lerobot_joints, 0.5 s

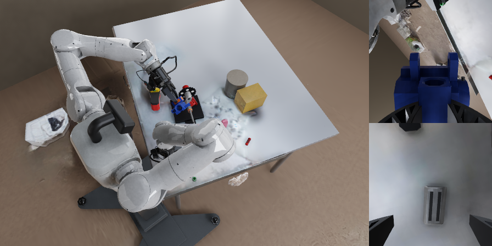R joints 26 -80 -44 -130 -38 -28 33, 202 -9 62, -1 5 -100, -90 44 3, 74. L joints -58 -16 59 -119 58 -44 28, 341 86 315, 7 -86 -50, 60 44 -67, 25. Camera -6 -449 1199, 30 41 -86, 81 -59 0
{"right_j1.pos": 26.0, "right_j2.pos": -80.1, "right_j3.pos": -44.4, "right_j4.pos": -129.6, "right_j5.pos": -37.9, "right_j6.pos": -27.7, "right_j7.pos": 32.8, "right_grip.pos": 82, "left_j1.pos": -57.7, "left_j2.pos": -16.1, "left_j3.pos": 59.4, "left_j4.pos": -118.6, "left_j5.pos": 57.8, "left_j6.pos": -43.6, "left_j7.pos": 27.5, "left_grip.pos": 28}

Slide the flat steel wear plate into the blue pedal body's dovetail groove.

{"right_j1.pos": 25.3, "right_j2.pos": -82.9, "right_j3.pos": -44.1, "right_j4.pos": -128.4, "right_j5.pos": -47.2, "right_j6.pos": -33.5, "right_j7.pos": 28.5, "right_grip.pos": 83, "left_j1.pos": -56.8, "left_j2.pos": -15.9, "left_j3.pos": 57.8, "left_j4.pos": -118.5, "left_j5.pos": 95.2, "left_j6.pos": -19.2, "left_j7.pos": 47.4, "left_grip.pos": 0}
